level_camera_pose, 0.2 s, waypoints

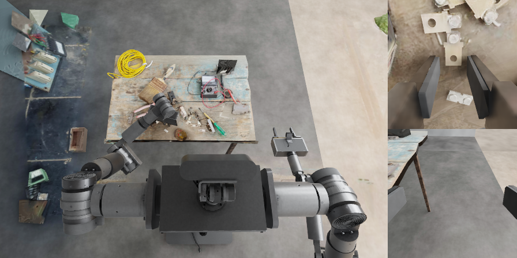R 480 1119 417, 0 37 93, 100 -3 1, 80. L -137 1188 475, 2 100 0, 95 -2 -30, 21. Camera 1203, 1 94 35, 100 -1 0
R620780354500537593600497501080 L466797369502600500595498470021

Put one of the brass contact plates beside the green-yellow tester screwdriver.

R620780354500537593600498501080 L466798369500600500595500470016
